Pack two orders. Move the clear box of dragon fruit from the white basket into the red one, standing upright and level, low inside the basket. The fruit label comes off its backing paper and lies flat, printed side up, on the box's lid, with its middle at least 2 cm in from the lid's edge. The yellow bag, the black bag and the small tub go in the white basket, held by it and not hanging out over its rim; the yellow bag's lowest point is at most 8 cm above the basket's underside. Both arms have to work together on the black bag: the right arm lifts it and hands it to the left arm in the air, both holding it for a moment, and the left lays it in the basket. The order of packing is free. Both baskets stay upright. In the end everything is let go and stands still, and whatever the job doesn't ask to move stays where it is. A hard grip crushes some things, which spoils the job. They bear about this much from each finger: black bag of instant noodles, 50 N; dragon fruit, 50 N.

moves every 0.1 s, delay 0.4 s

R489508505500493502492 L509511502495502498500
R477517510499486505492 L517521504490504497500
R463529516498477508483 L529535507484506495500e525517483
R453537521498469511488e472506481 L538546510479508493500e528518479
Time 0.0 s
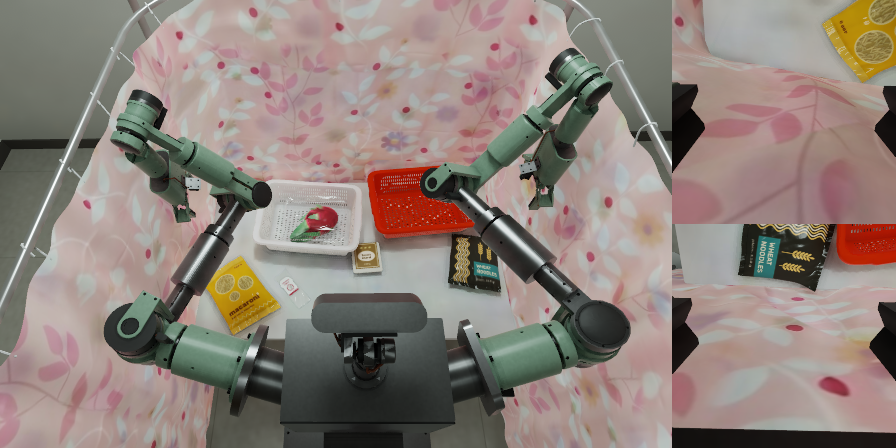C559 R611719401501600500499500600077e560691389 L397719404498596527508527404077e444700392

R450539521497466512481e474503482 L542548510478510493500
R450537521498466512489 L541548510478510493500
R452537520498467512483 L540548510478510492500
R453538519497466512490 L540547510478510492500
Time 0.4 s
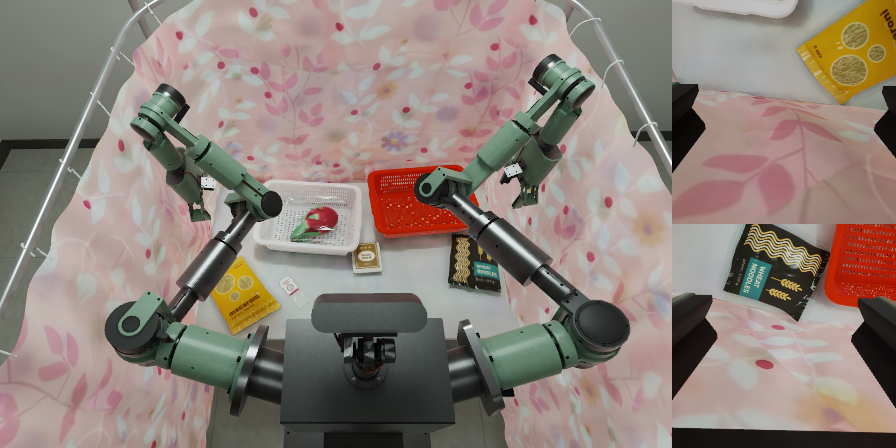C559 R598730408489599496468500595056e555695386 L410733407508600505502504400077e450705388

R453538519497466512482 L536543509480509493500
R452538519498467512489e504512500 L532539508483508494500
R453537519498468511483e508508504 L522528506488505496500
R453537518497468511490 L515519504491504497500
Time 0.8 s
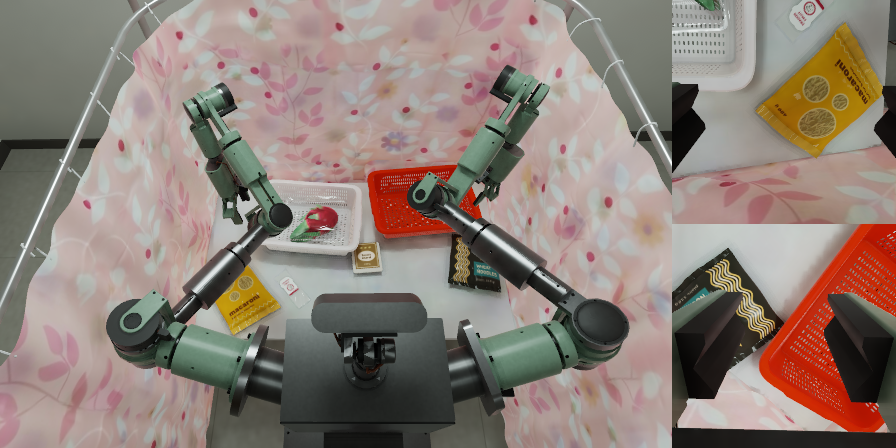C559 R580743417478597487430494571037e551700383 L426751411516595474489476404077e453709384

R460531515498474509489 L506510502495502498500
R467525511498480508500 L500503500
R476518508499485506493
R482513506499490504500
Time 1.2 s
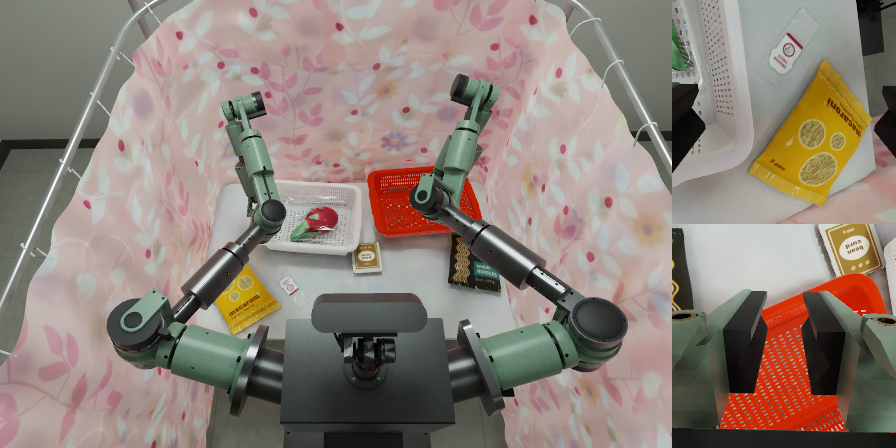C559 R558762427473591468405480523010e555704385 L439767414519584450477454414077e450710386

R489506502499495502500
R496501499
R497501499
R497501499
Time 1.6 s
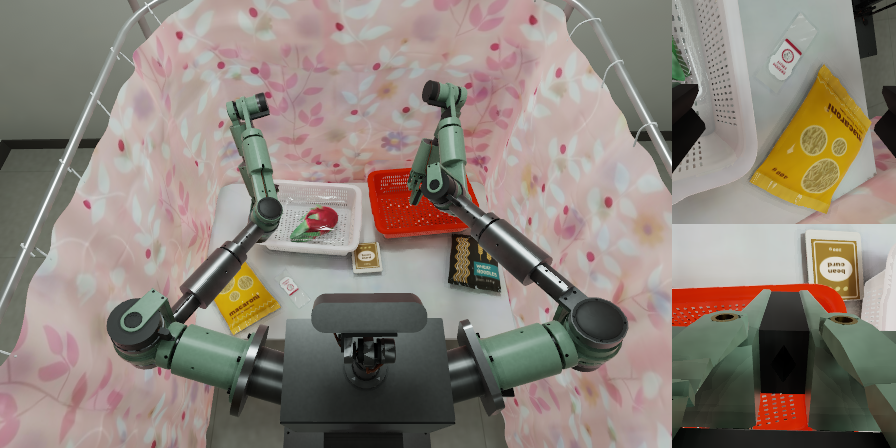C559 R548771431473588460404471501000e561702389 L440767415520584449476454414077e448709387

R497500498
R498500499
hold
Le507486499
Le512472499
L502498500e512467499
Le509464500
L501499503e508460500
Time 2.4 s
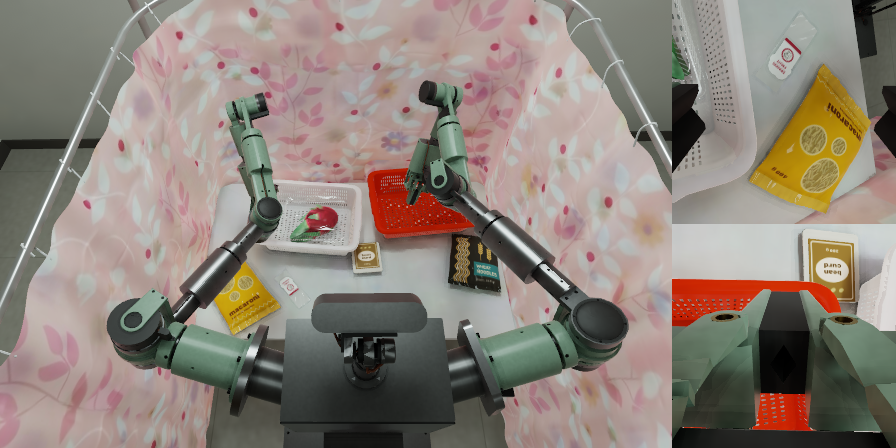C559 R547771432473587460405470500000e563701390 L439768414520584449477454415077e448708387

L502499504503503501500e507456500
L501499502502503501500e504453500
Le499451501
L501501498e494446502
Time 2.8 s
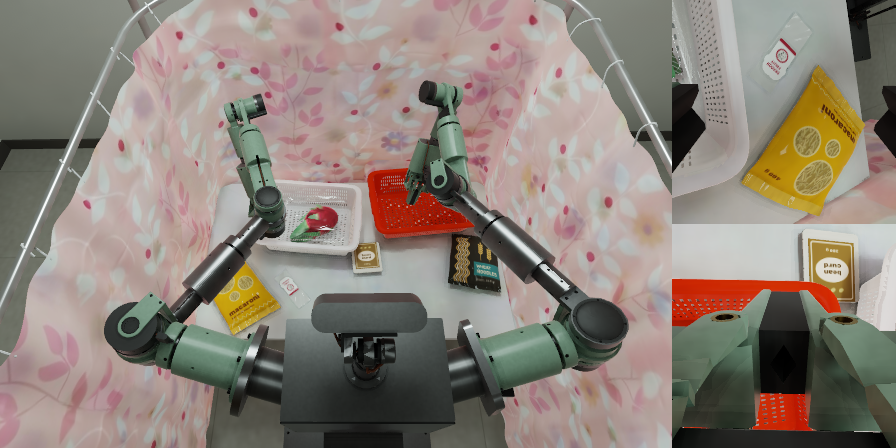C559 R547771432473587460405470500000e563701390 L439768414522583448478452415077e451696388

L501501498e490441503
L502501498e484441504
L503500497e479443505
L505501497e477447505
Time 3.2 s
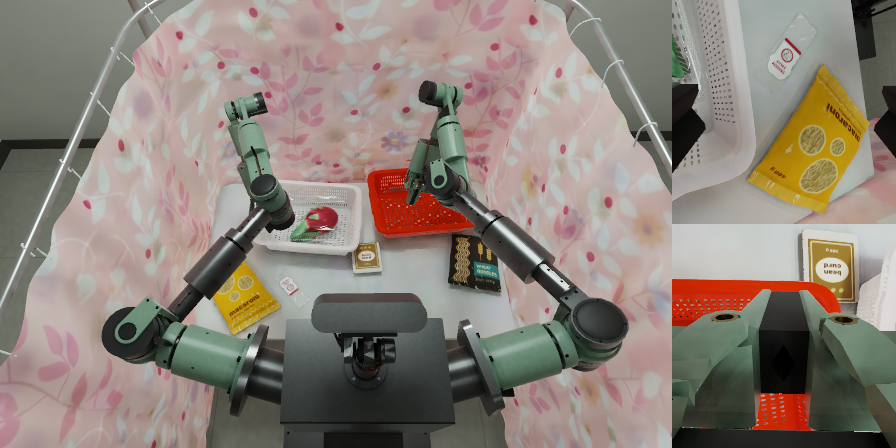C559 R547771432473587460405470500000e563701390 L439767415521584449477454414077e451685388

L504500498
L505500498
L503501498e486472502
Le486474503
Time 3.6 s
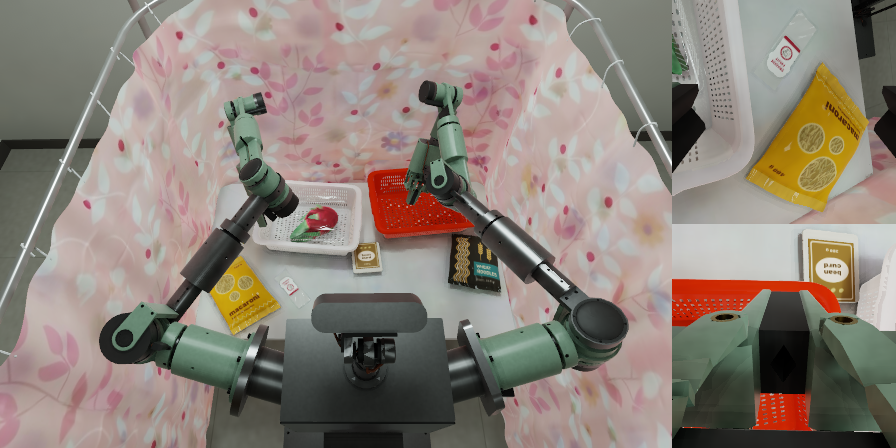C559 R547771432473587460405470500000e563701390 L438767415521583449478453415077e448674390

L503500500
L503501499
L503500499
L503500499
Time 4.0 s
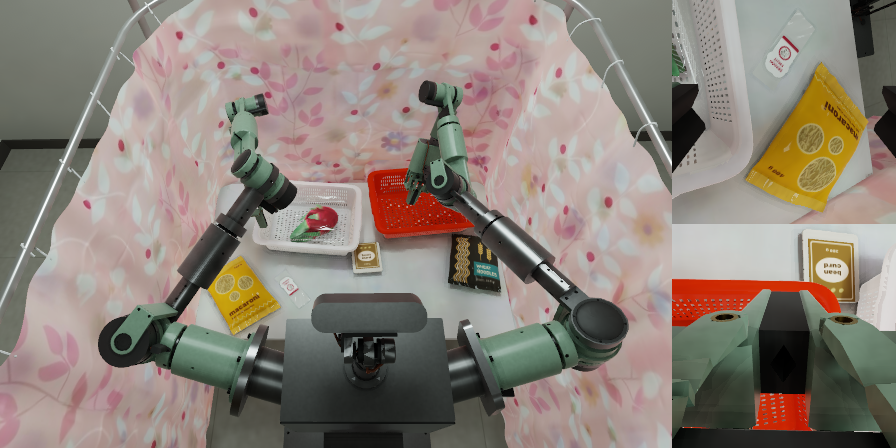C559 R547771432473587460405470500000e563701390 L438767414520584449477453415077e445668390

L503501499
hold
hold
hold
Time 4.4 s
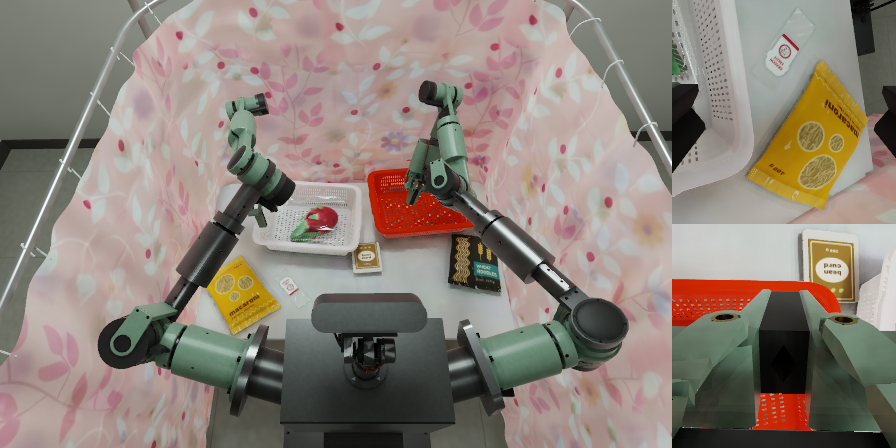C559 R547771432473587460405470500000e563701390 L439767414519584449476453415077e444666390

hold
hold
L501505495499507500500
L502510490498515500500
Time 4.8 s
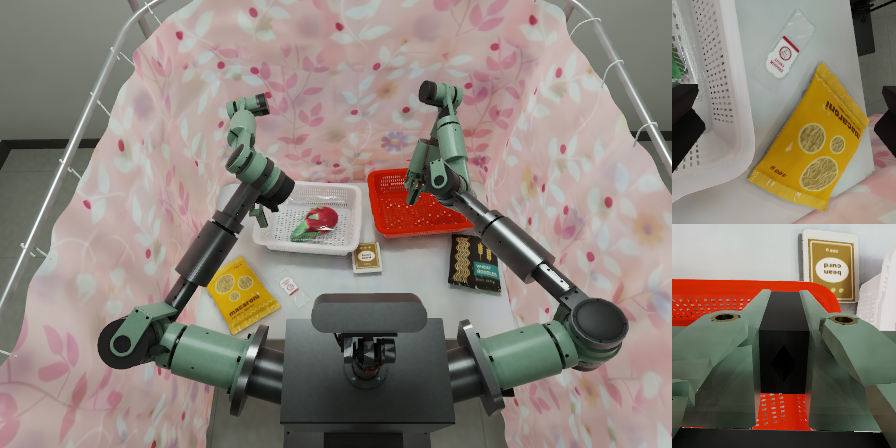C559 R547771432473587460405470500000e563701390 L439767414519584449476453415077e444665391

L502516485497525501500
L502520481496532501500
L503521479496533501500e523515489
L502521480496534501500e525510486
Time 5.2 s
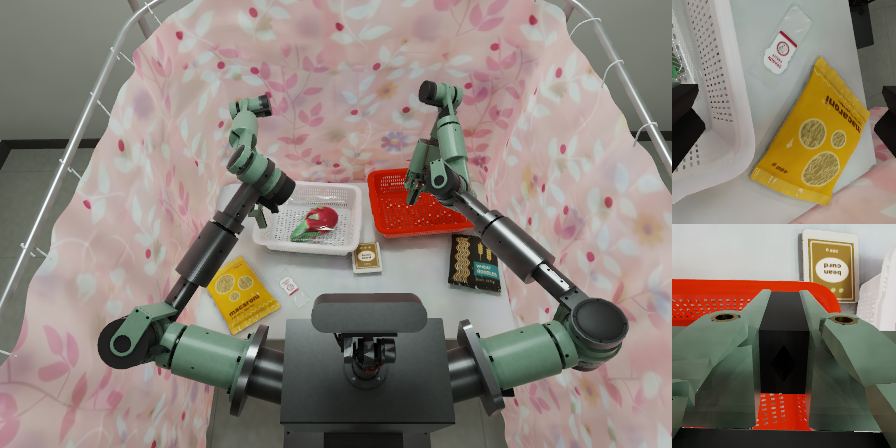C559 R547771432473587460405470500000e563701390 L440769412514583446467453418077e446668390

L502517484496530501500
L502515486497525501500
L502514488497526500500
L503514488497528500500
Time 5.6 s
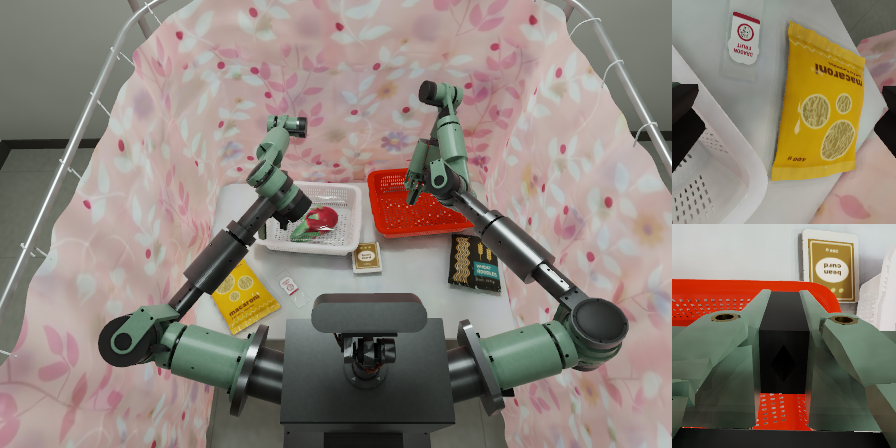C559 R547771432473587460405470500000e563701390 L440778404484580442432448448077e454673386

L503515487498530501500e499489500
L504516486498531502500
L505516488497533501500
L505516488497533502500e501502502
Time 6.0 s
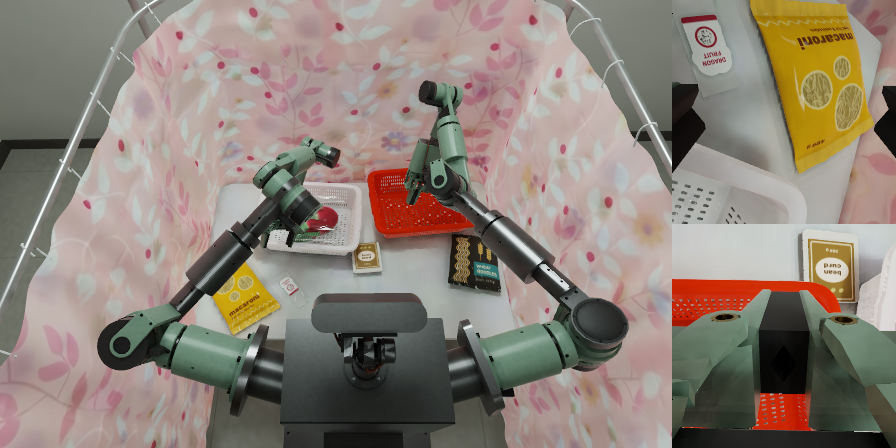C559 R547771432473587460405470500000e563701390 L441785398460576449418445482077e458671384

L505517489498534500500e500501502
L506519489498534497500
L506521490499531490500
L506525490499529484500e488479504
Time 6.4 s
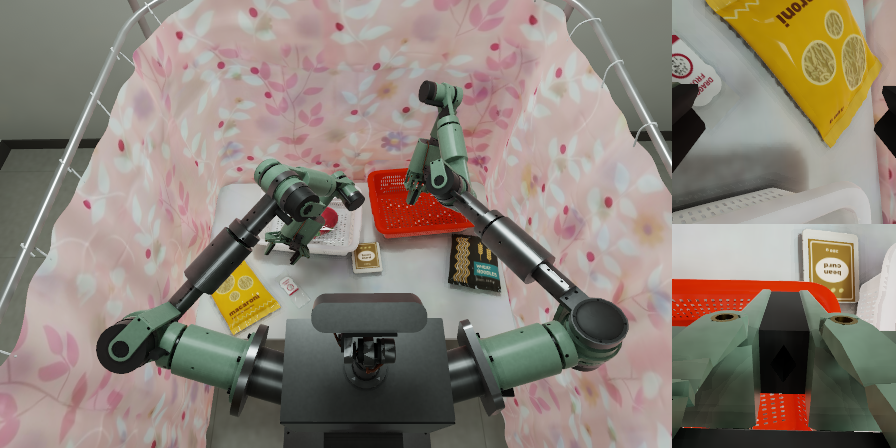C559 R547771432473587460405470500000e563701390 L442791393440574469420443519077e459668383

L507524493499521478500e466478518
L506524493496515474500
L505521496496511474500
L505518496496507475500e444495525
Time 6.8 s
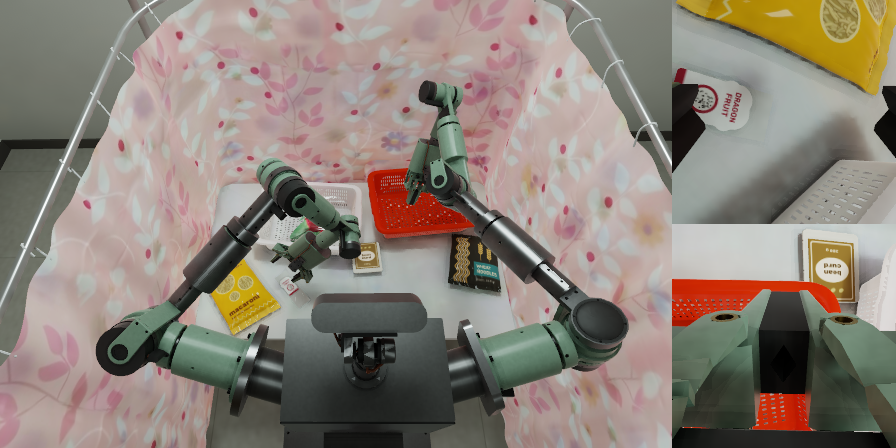C559 R547771432473587460405470500000e563701390 L444802388442582502435453560077e456664384

L504515497497506479500e440506527
L502514495497505483500
L502511496497504487500
L501508497498503490500
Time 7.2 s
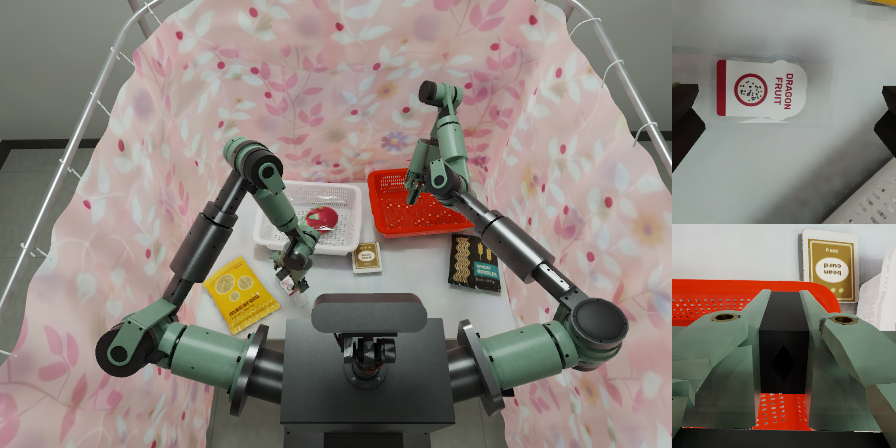C559 R547771432473587460405470500000e563701390 L447811386479598504434483573077e439658392

L501504499499502495500
hold
hold
hold
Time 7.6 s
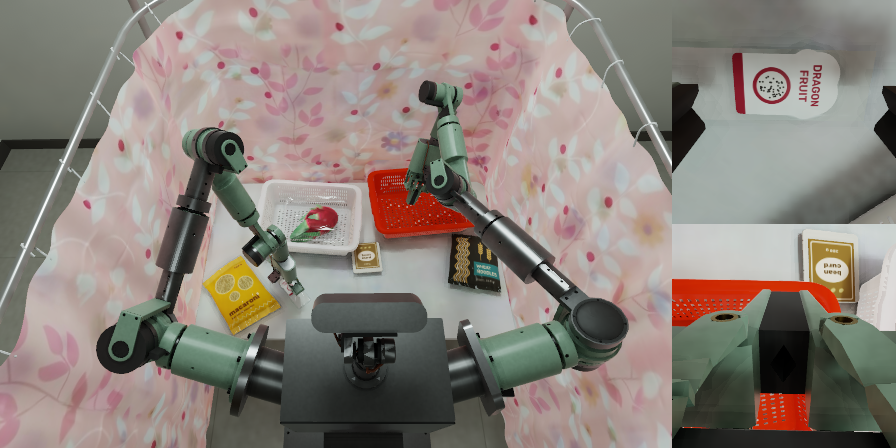C559 R547771432473587460405470500000e563701390 L447816384499600501437499577077e420661400

hold
L500505501
L501511502
L501516501
L500519500
L499514500
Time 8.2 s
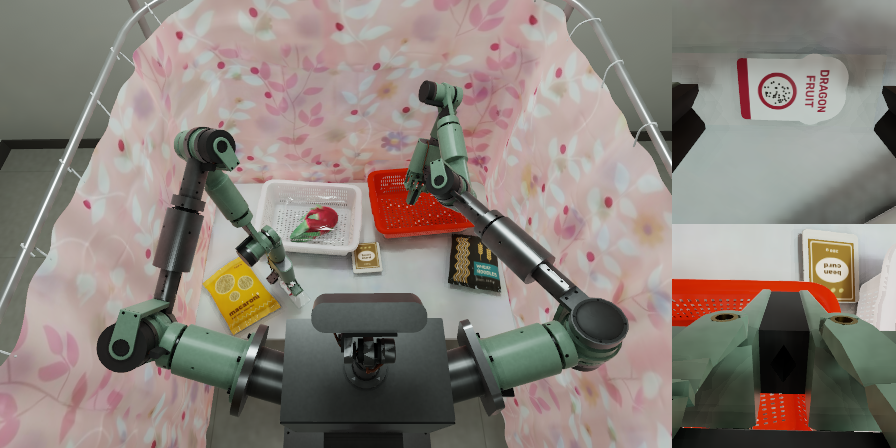C559 R547771432473587460405470500000e563701390 L447817384500600500437500578077e416665402

L500508499
L500505500
L500503500e494506502
Le495504501
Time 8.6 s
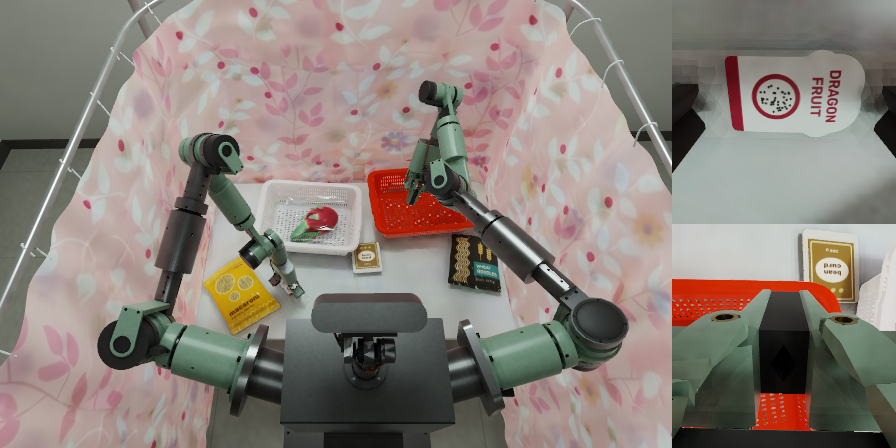C559 R547771432473587460405470500000e563701390 L447824384500600499437501578077e416670403

hold
hold
hold
L500498500500500500492
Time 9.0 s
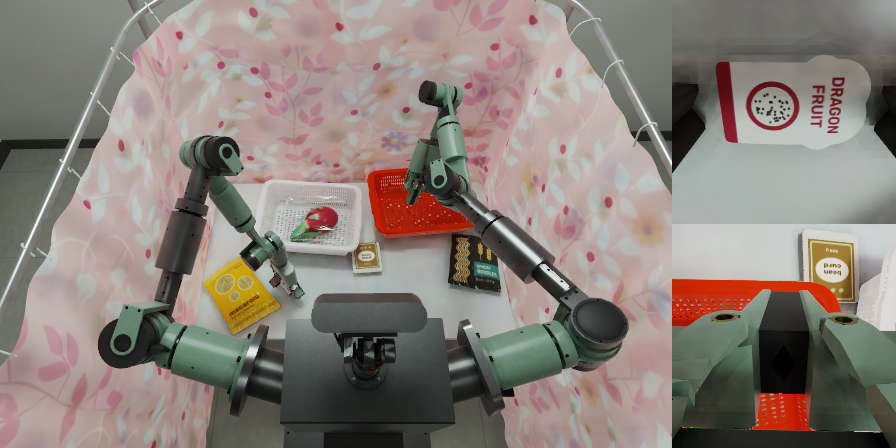C559 R547771432473587460405470500000e563701390 L447825384500600500437500578077e415673404

L500496500500500500492
L500497500500500500490
L500498500
hold
L500500500
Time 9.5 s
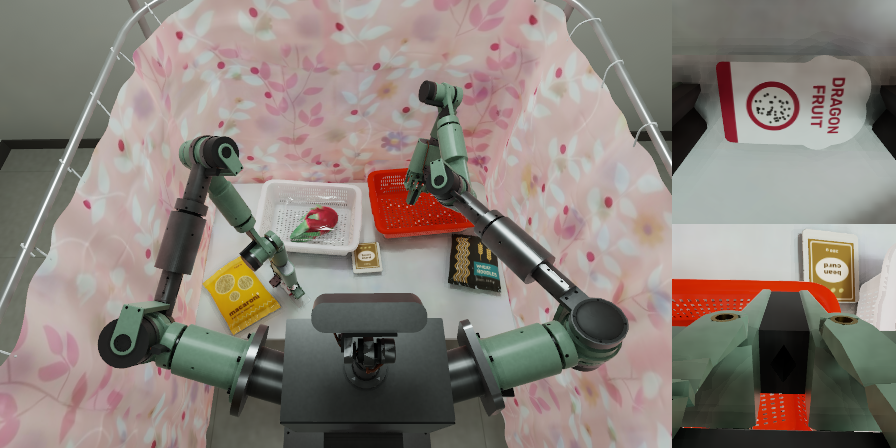C559 R547771432473587460405470500000e563701390 L447825384500600500437500578069e415673404

L500501500500500500493
L500500500500500500493
L500500500500500500495
Le495503501
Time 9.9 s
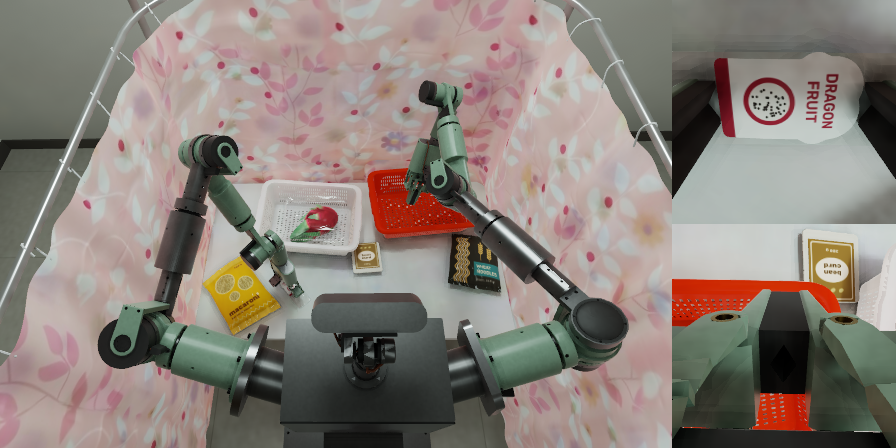C559 R547771432473587460405470500000e563701390 L447824385500600500437500578066e415672403

Le495502501
hold
L500500500500500500506
hold
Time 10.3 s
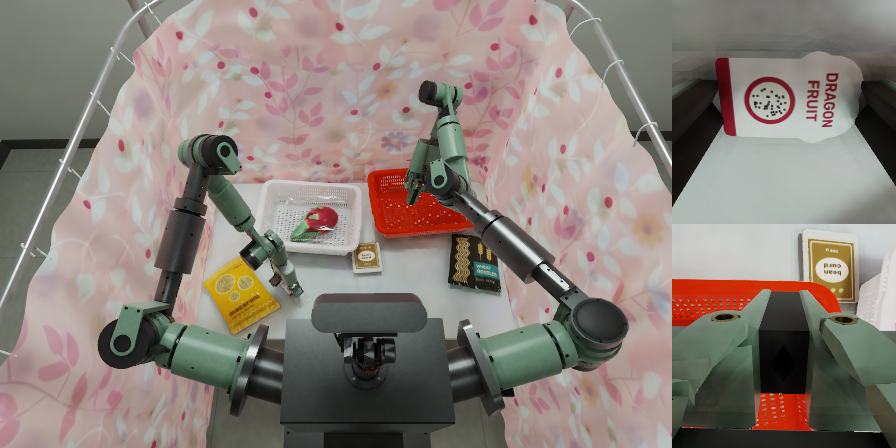C559 R547771432473587460405470500000e563701390 L447824385500600500437500578063e414672404

L500499500502500501500
L499497500504500503500
L500496500506500505500
L500496500507500506500
L500496500508501507500
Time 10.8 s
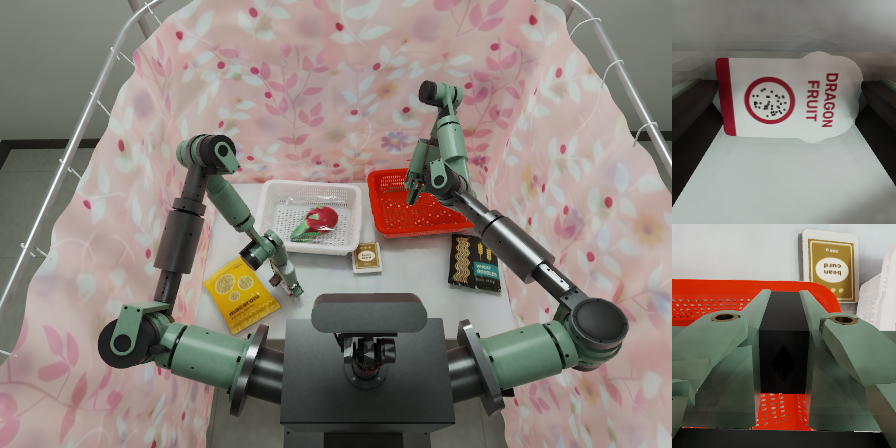C559 R547771432473587460405470500000e563701390 L448824385500600501437499578063e415672404

L500496500509501507500
L501496500508501506500
L501496500507500506500
L501497500505500504500e507509499
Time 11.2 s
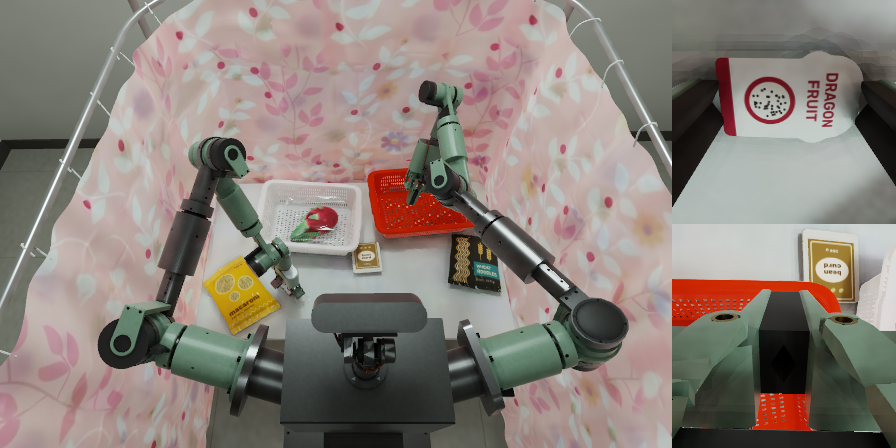C559 R547771432473587460405470500000e563701390 L447822385491599511437486577063e423673402

L501498500e494510504
L500496500
L500494500
L501493501498500498500
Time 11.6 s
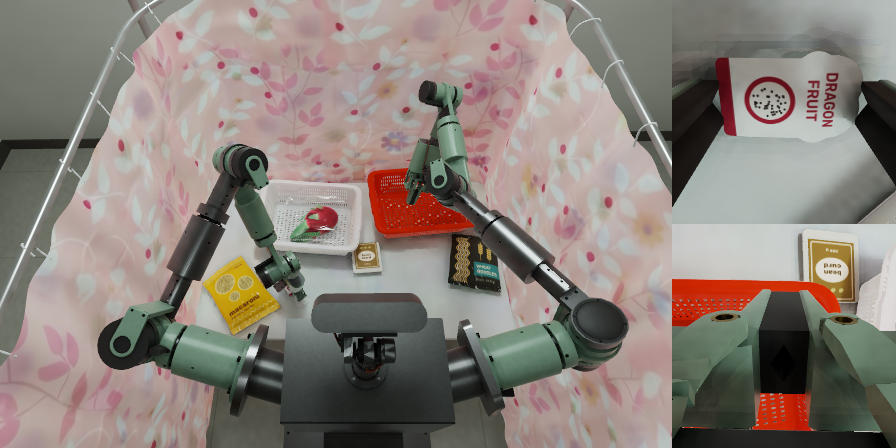C559 R547771432473587460405470500000e563701390 L447821384484597520439474575063e433674399

L501493501496500496500e474494507
L500495501498499497500e480499505
hold
hold
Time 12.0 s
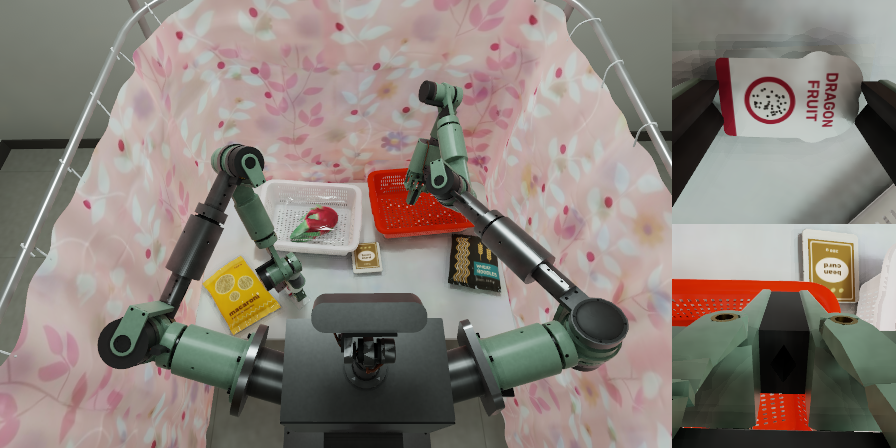C559 R547771432473587460405470500000e563701390 L448819384484597519440475576063e430675400

hold
hold
hold
hold
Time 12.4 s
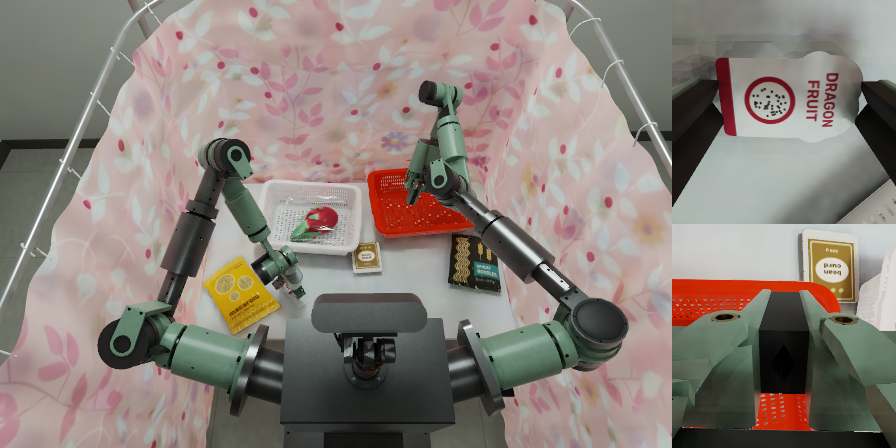C559 R547771432473587460405470500000e563701390 L447818385486598517439478576063e425673402

hold
L501493502500495500500
L502486504500489500500
L507478510501486500500
L511472516501485500500
L511472518501482499500
L510474517501480499500
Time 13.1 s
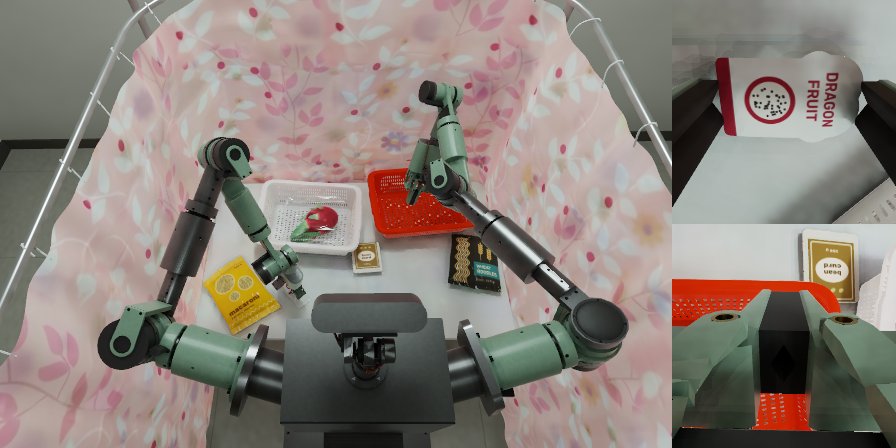C559 R547771432473587460405470500000e563701390 L447815385485598516433478571063e425670401

L510475515501480500500e505474491
L510476515501480500500e507475490
L509478516501481499500
L508479515501481499500
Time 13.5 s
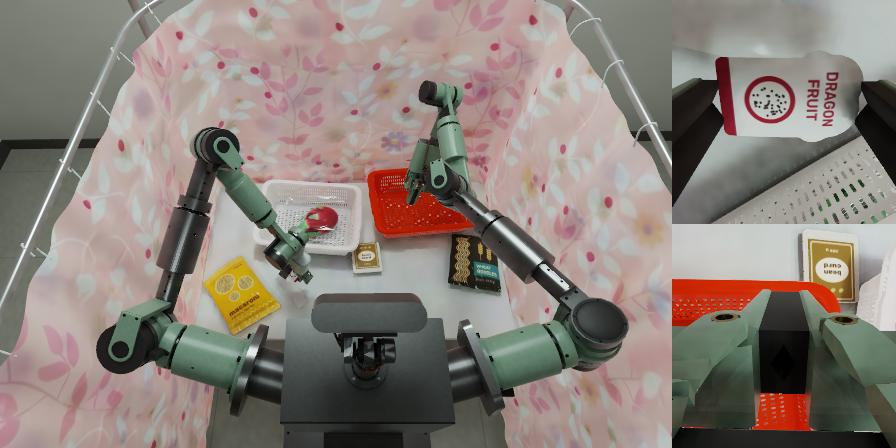C559 R547771432473587460405470500000e563701390 L452804391482598512416478550063e424660399

L508481515502480499500e502484493
L508482515502480499500e504484492
L506483516502481498500
L506485517502481498500
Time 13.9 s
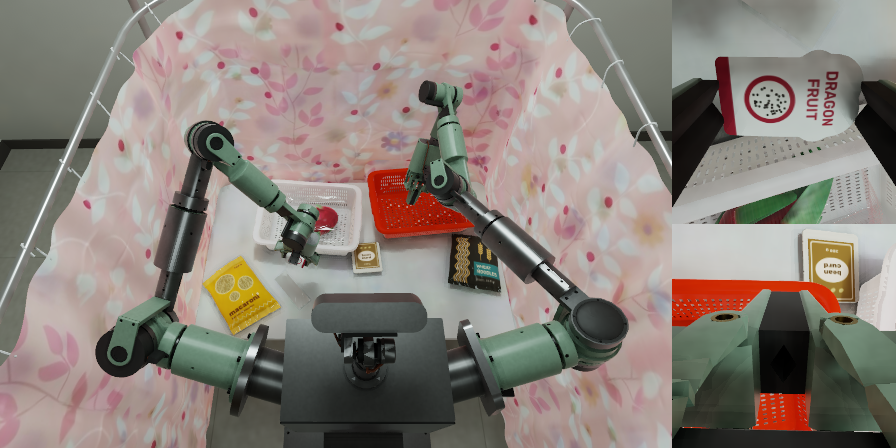C559 R547771432473587460405470500000e563701390 L456794398479597508405478522063e425652396

L505487516502481498500
L504488516502481498500e503490494
L503489516502481498500e504490494
L504490516503481498500
